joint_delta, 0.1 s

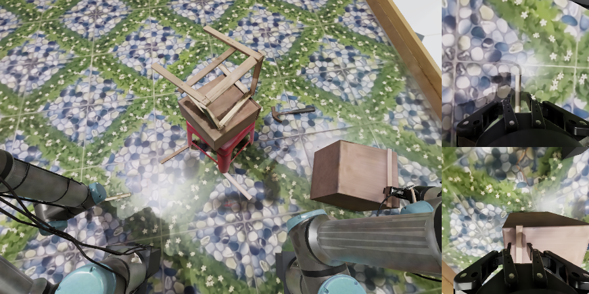R joints 15 -79 138 -157 -77 -59, 293 -662 270, 26 -7 -96, 26 97 0, 41. L joints 121 -43 137 -184 -90 108, 255 622 61, 0 0 -100, 97 24 0, 41. Camera 165 -26 1056, 36 2 -93, 3 -100 -1

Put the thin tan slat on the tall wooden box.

R499500500500500500500 L505527491483501504499
